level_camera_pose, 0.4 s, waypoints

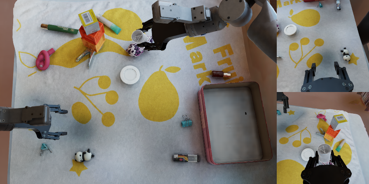R 24 670 331, -82 57 3, -9 -18 98, 31. L -195 743 104, 69 72 4, 4 3 -100, 54. Camera 846, 2 97 25, 100 -2 0
R506668333418557503491482598031 L451686276569572504504503400054

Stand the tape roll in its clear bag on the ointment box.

R501660339407536511509493599025 L451691259565576497495501400052
